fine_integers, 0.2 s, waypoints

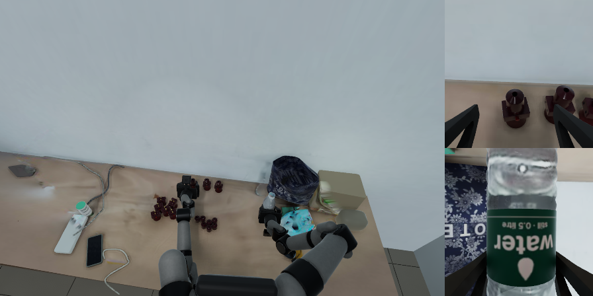R 470 -190 146, 91 -5 -42, 5 100 -1, 57. L 593 224 143, 93 -4 -35, -5 -100 0, 71. Camera -123 33 1240, 67 2 -74, 4 -100 1
46959,-19003,14557,477,20005,-379,5703,59326,22449,14261,25640,-593,17719,7125

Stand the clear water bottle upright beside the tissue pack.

43346,-19364,13728,465,20101,-429,1556,59329,22467,14270,25647,-592,17729,7220
